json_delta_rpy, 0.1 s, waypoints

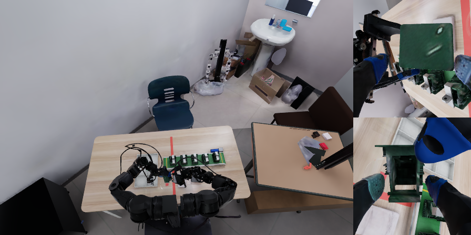R 230 15 168, 10 81 -58, 86 22 46, 50. L 232 49 187, -31 -70 -64, 26 59 -77, 80. Camera -148 -29 1396, 57 -1 -82, -7 -100 -3

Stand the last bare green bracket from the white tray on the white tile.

{"right": {"rotation": {"roll": 0.8, "pitch": 0.2, "yaw": 0.4}, "grip": 0.10}, "left": {"position": {"x": 9.2, "y": 17.5, "z": 13.3}, "rotation": {"roll": 0.0, "pitch": -0.7, "yaw": 0.8}}}
